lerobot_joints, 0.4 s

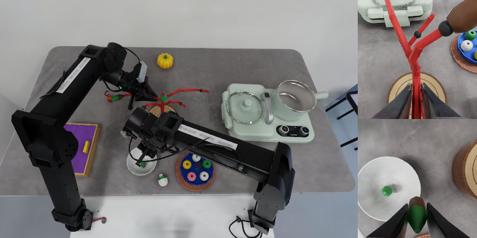R joints 60 109 97 -57 1 1, 230 76 138, 18 25 -95, 86 -52 3, 20. L joints -15 118 111 -72 50 76, 386 66 197, -9 -76 -64, -99 11 0, 8. Camera 0 6 770, 46 -4 -89, -1 -100 4
{"right_j1.pos": 59.9, "right_j2.pos": 109.4, "right_j3.pos": 96.6, "right_j4.pos": -57.1, "right_j5.pos": 1.0, "right_j6.pos": 1.1, "right_grip.pos": 22, "left_j1.pos": -15.4, "left_j2.pos": 118.1, "left_j3.pos": 111.1, "left_j4.pos": -71.8, "left_j5.pos": 50.2, "left_j6.pos": 76.4, "left_grip.pos": 9}

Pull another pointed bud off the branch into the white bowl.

{"right_j1.pos": 63.0, "right_j2.pos": 121.8, "right_j3.pos": 109.1, "right_j4.pos": -66.6, "right_j5.pos": -1.0, "right_j6.pos": -0.4, "right_grip.pos": 15, "left_j1.pos": -15.8, "left_j2.pos": 118.3, "left_j3.pos": 110.8, "left_j4.pos": -72.0, "left_j5.pos": 48.1, "left_j6.pos": 76.2, "left_grip.pos": 0}
